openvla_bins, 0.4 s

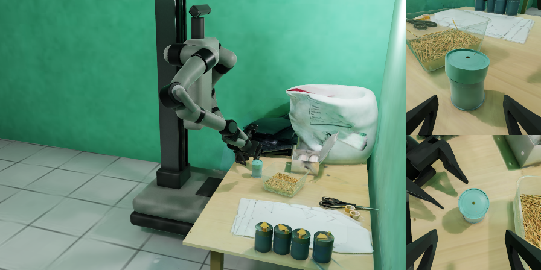R 219 87 1843, 38 45 80, 84 19 -51, 71. L 236 132 1966, 28 51 -81, -96 10 -27, 67. Base. Camera 848, 0 -94 -34

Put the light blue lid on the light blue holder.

done
